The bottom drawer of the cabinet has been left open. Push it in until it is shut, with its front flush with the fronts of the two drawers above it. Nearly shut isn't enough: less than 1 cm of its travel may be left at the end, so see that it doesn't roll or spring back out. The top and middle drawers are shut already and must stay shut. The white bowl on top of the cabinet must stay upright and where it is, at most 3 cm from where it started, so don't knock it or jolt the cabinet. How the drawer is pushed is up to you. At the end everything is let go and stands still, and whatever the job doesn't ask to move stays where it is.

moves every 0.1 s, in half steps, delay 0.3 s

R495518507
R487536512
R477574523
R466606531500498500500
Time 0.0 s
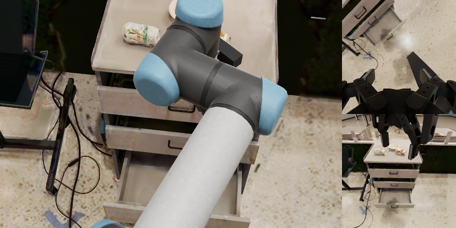C555 R510699389500600502567502426085

R455648540502496498500
R445680545504492498500
R441702548506490497460
R439718546507488495460
R441724544509484495460
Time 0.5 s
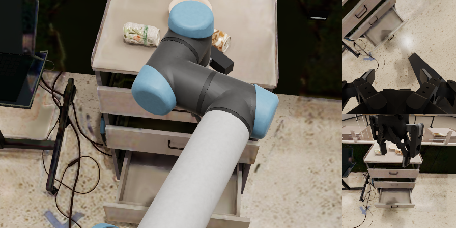C555 R506713394500600503568502426085

R440730540511482493460
R444732535513480492460
R446732533515478492460
R449732529517476490460
R453734524517474490460
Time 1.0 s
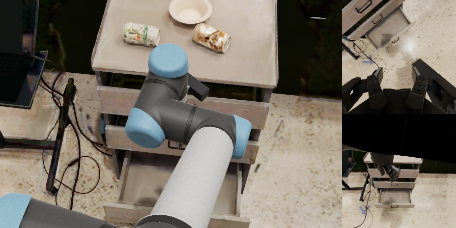C555 R498745403503600509573504432045

R454734520517472490471
R456734518519472490485
R460734515519470488495
R461734513519470488500
R463734511521470487500
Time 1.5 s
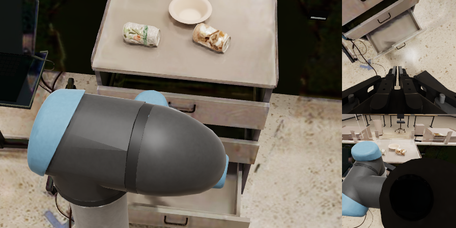C555 R491780409506598519582506442003

R465736508521468487500
R467736508521470487500
R469738508521470487499
R472738505519470488499
R474738505519470490499
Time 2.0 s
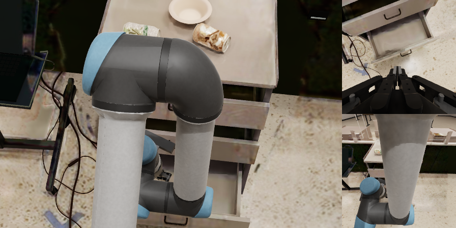C555 R486815413509595530590506456001

R476738503519472490499
R476738503517472490499
R478738505517474490499
R480740504515476490499
R483740506513478492499
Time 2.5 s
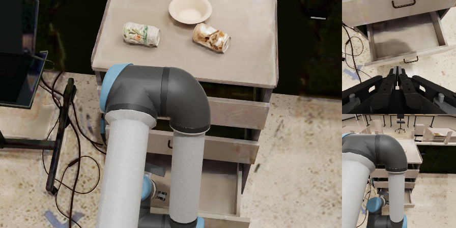C555 R482850415509590542596504471001

R485740506513480492499
R487738510511484495499
R487738512509486495499
R492722515505490495499
R492708519504492498499
